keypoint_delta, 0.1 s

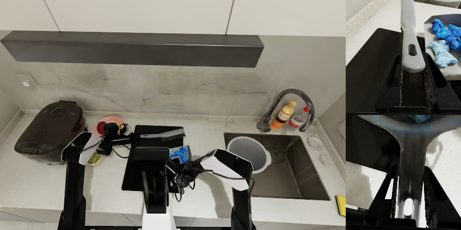R 25 891 309, -6 94 34, 98 -1 21, 26. L -162 836 526, 95 18 27, 27 -1 -96, 21. Camera 989, 0 77 63, 100 0 0

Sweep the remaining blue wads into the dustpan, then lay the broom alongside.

R535485494523497514471497504 L529499513493500530503499488
